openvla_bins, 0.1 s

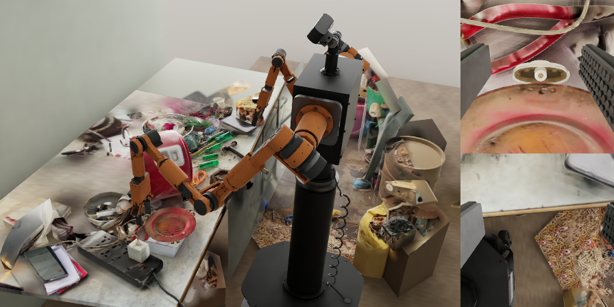R 123 -151 2324, -26 76 59, 38 -49 79, 72. L -326 242 1846, -2 82 57, 33 -53 78, 59. Camera 1313, 0 -83 -56

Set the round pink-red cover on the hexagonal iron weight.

128 128 128 128 128 128 254 128 128 129 128 128 128 203
